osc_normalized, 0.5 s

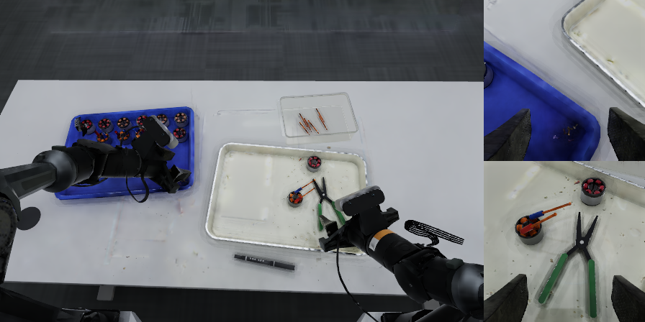R 221 -192 76, 66 28 -70, 40 -92 1, 67. L 339 166 85, 38 -48 -79, -77 -64 1, 60. Camera -7 -8 718, 49 3 -87, 1 -100 -3

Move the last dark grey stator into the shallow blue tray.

[0.000, 0.000, 0.000, 0.000, 0.000, 0.000, -0.37, -0.092, -0.354, -0.026, 0.009, -0.003, -0.158, -0.20]
